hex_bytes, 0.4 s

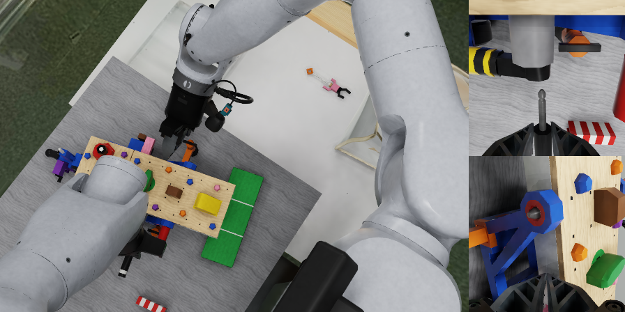R -124 1006 239, -37 63 -68, -30 -77 -56, 0. L -190 1015 57, -7 97 -25, 95 -1 -32, 12. Camera 1240, 0 97 23, 100 0 0

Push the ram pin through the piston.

7FA7FB7FD800800800FFF83F7DA7EC8157BD81AFFF
